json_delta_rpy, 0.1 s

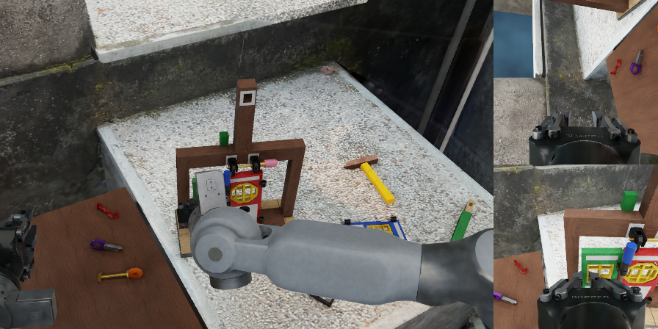R 669 0 129, 80 12 -59, 16 -99 2, 12. L 578 270 185, 94 0 -34, -34 0 -94, 36. Camera 2 3 869, 71 -10 -69, -7 -100 7

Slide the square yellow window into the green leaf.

{"right": {"position": {"x": 0.3, "y": 1.4, "z": 0.0}, "grip": 0.24}}
